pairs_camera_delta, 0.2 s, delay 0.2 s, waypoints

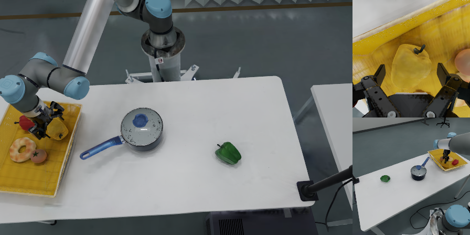R -495 43 1039, 2 44 90, -47 79 -38, 86. Camera 1022, -2 -45 -89

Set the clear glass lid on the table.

position x=+0 y=-5 z=-10 rotation rx=-0.2 ry=-0.1 rz=+0.1
